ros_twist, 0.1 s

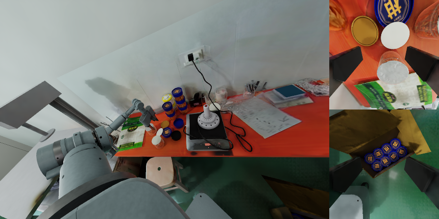R 486 -412 -144, 42 1 -91, -3 -100 -2, 88. L 393 718 105, 6 1 -100, -91 -42 -6, 88. Base. Head 50 54. Camera 247 36 798, 31 69 -66, 67 -64 -36

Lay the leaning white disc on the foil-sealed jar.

right_twist: {linear: {x: 0.001, y: 0.003, z: -0.001}, angular: {x: 0.00, y: 0.00, z: 0.00}}
right_gripper: {position: 0.087}
left_twist: {linear: {x: -0.084, y: -0.013, z: -0.074}, angular: {x: 0.01, y: 0.04, z: 0.06}}
left_gripper: {position: 0.088}
cmd_vel: {linear: {x: 0.000, y: 0.000}, angular: {z: 0.05}}
head: {pan: 0.00, tilt: 0.00}
